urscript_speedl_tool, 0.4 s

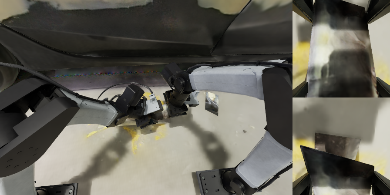R 143 569 252, -3 100 1, 24 2 -97, 67. L 60 584 228, 70 69 18, 27 -2 -96, 69. Camera 670, 4 88 48, 100 -5 0

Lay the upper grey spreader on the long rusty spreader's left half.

speedl(in_tool([0.003, -0.001, 0.000, 0.00, 0.00, 0.00]), a=5) # right
rq_move(94) # right
speedl(in_tool([0.000, 0.003, 0.001, 0.01, 0.01, -0.01]), a=5) # left
rq_move(90) # left
